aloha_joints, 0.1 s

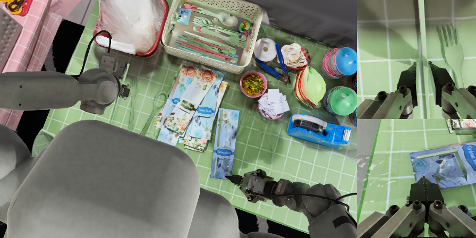R joints -64 44 -22 64 3 31 -38, 173 -167 9, 0 74 -67, 100 0 0, 0. L joints 38 -45 52 -90 -101 13 -47, 303 215 16, 18 1 -98, 9 -100 0, 14. Camera 65 -57 1495, 15 5 -99, 34 -94 0
[0.660, -0.780, 0.902, -1.569, -1.758, 0.224, -0.824, 0.14, -1.112, 0.764, -0.376, 1.124, 0.048, 0.538, -0.664, 0.00]

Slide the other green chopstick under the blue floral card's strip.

[0.665, -0.791, 0.906, -1.556, -1.754, 0.220, -0.819, 0.13, -1.111, 0.765, -0.377, 1.121, 0.046, 0.535, -0.665, 0.00]
